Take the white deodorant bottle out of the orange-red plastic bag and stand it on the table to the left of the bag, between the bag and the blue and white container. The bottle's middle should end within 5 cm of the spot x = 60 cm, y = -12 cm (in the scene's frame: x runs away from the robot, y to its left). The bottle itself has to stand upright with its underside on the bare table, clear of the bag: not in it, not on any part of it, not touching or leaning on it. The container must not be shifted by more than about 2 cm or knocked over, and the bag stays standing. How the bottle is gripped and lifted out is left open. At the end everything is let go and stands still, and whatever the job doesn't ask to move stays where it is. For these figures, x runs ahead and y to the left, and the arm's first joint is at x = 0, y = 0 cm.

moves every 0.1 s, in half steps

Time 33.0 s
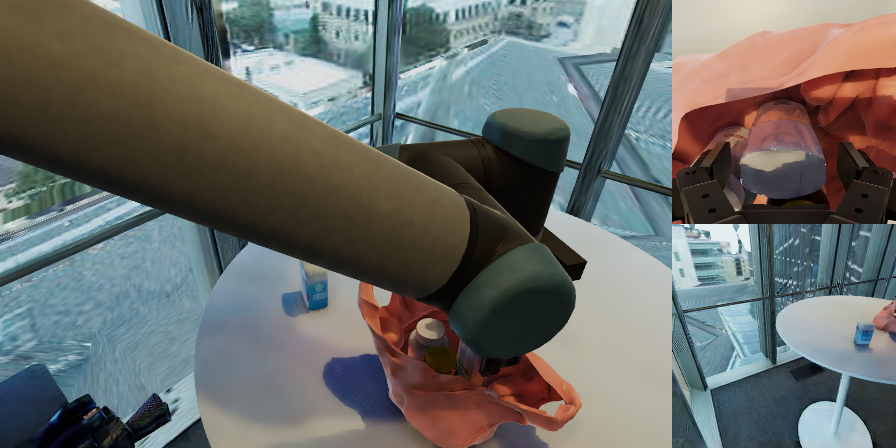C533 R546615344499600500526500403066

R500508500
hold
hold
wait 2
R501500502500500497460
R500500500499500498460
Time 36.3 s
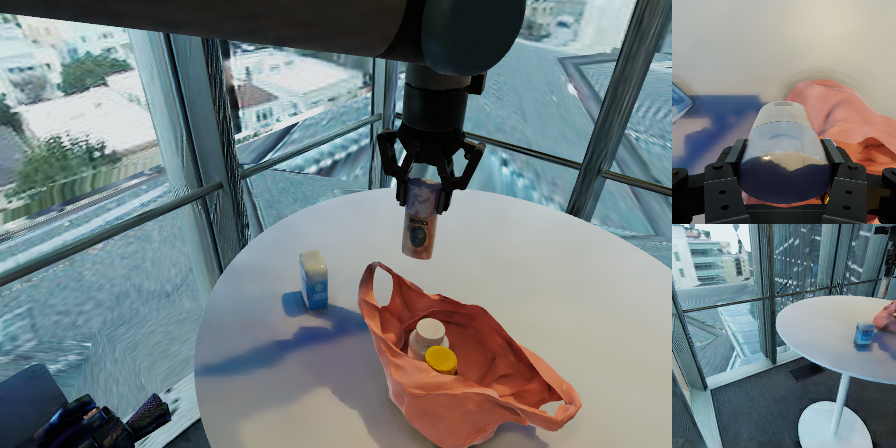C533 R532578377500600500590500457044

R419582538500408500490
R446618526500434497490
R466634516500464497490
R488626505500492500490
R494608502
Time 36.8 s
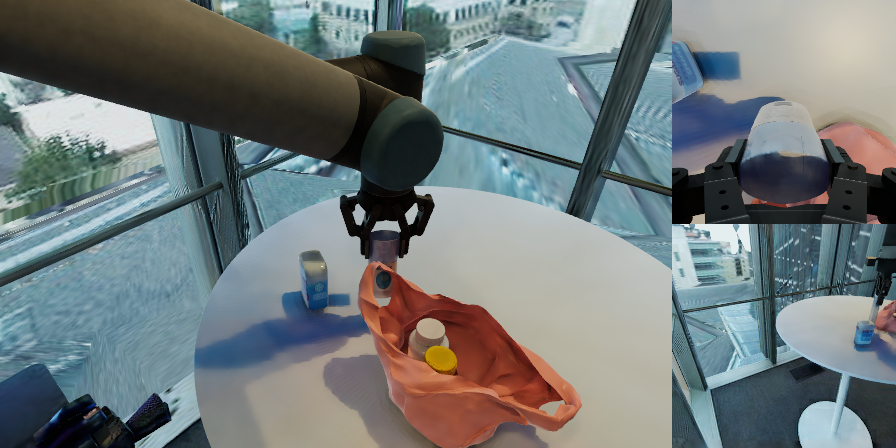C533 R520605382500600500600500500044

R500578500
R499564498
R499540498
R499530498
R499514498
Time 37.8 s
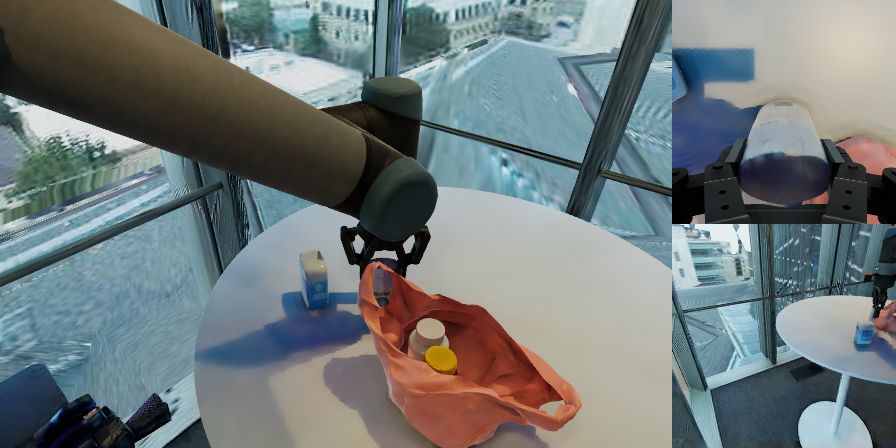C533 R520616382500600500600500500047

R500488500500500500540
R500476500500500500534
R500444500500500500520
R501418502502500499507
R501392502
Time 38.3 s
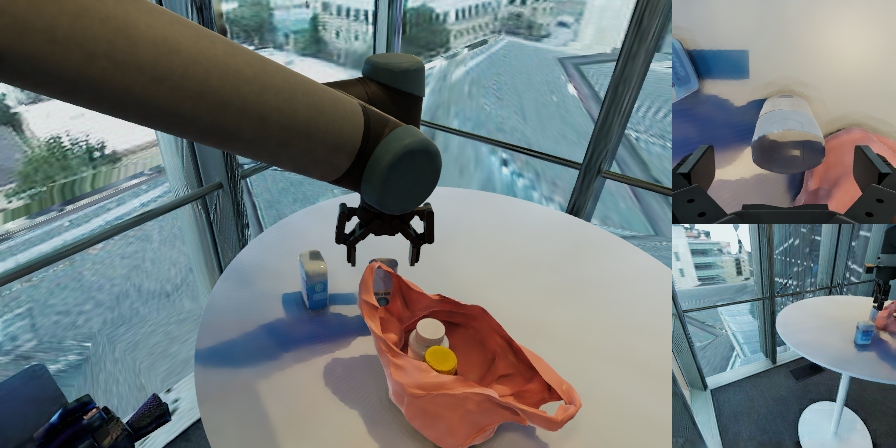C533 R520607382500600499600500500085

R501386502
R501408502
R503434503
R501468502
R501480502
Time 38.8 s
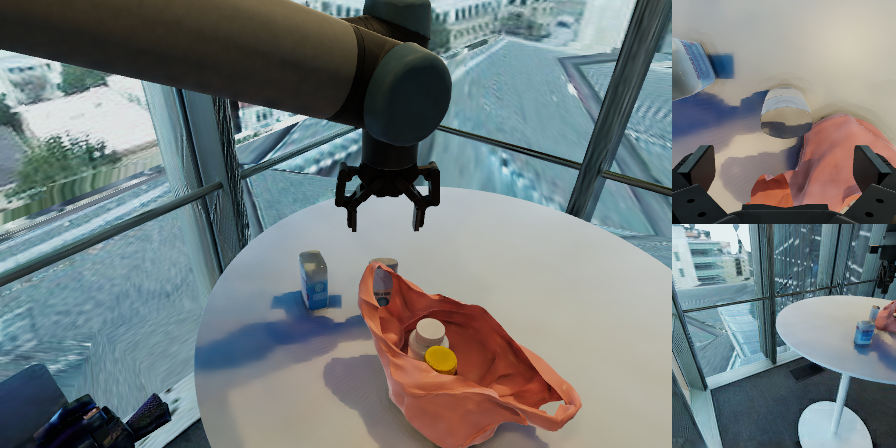C533 R520593382500600500600500500085

R501490502
R501490502
R501492502
R500494500
hold
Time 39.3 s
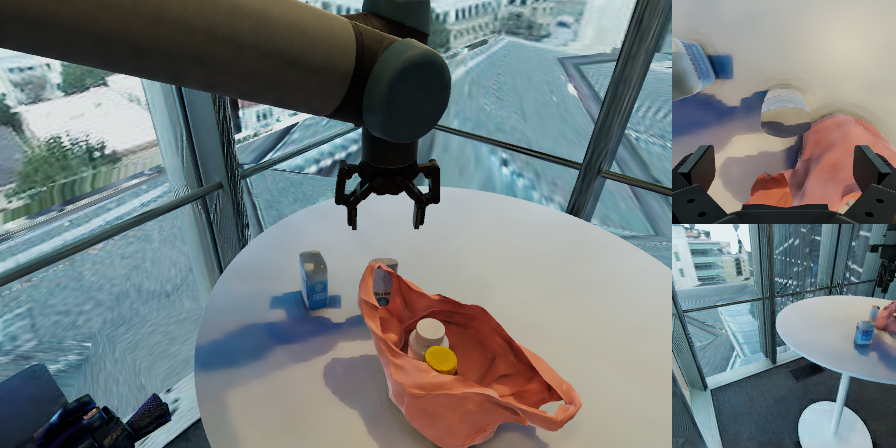C533 R520592382500600500600500500085

hold
hold
hold
hold
hold
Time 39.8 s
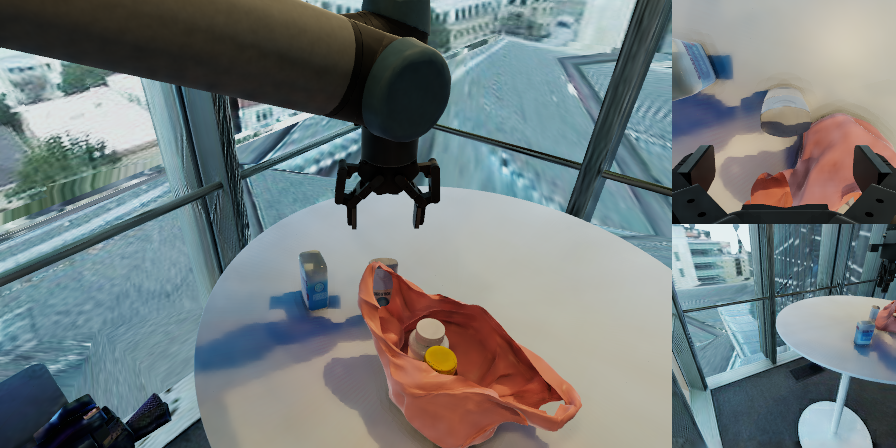C533 R520591382500600500600500500085

hold
hold
hold
hold
hold
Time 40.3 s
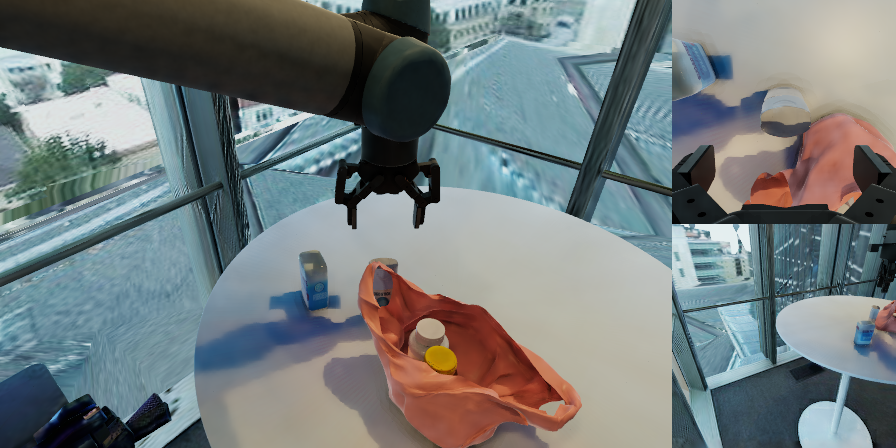C533 R520591382500600500600500500085

hold
hold
hold
hold
hold
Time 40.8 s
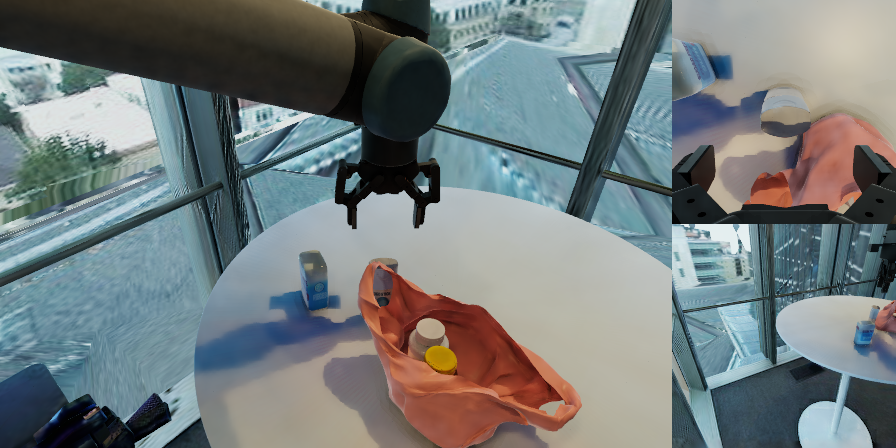C533 R520591382500600500600500500085

done
